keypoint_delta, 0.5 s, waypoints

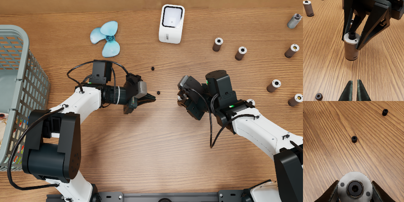R 78 817 295, -60 70 39, 55 0 84, 30. L -27 791 287, 92 38 3, 6 -7 -100, 3. Camera 902, -3 94 33, 100 4 0

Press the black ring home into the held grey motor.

R487526496498496499480495483 L531514514499499488503497479
